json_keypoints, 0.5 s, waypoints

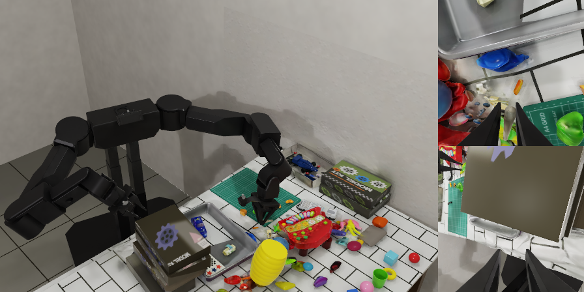R 515 -81 156, 22 64 -74, 28 -77 -58, 29. L 643 320 56, 16 -22 -96, -98 4 -17, 17. Base. Camera 1679 -367 1225, -74 37 -56, 45 89 0
{"right": {"points": [488.2, -157.7, 244.3, 507.8, -62.7, 169.6, 521.6, -100.1, 141.6]}, "left": {"points": [624.7, 346.1, 171.7, 625.2, 320.3, 53.0, 661.5, 318.8, 59.2]}, "base": [0.0, 0.0, 0.000]}

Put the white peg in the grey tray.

{"right": {"points": [488.3, -157.6, 244.3, 507.7, -62.1, 170.0, 521.9, -100.4, 141.2]}, "left": {"points": [624.7, 331.9, 190.4, 629.7, 305.5, 72.4, 660.3, 305.5, 77.8]}}
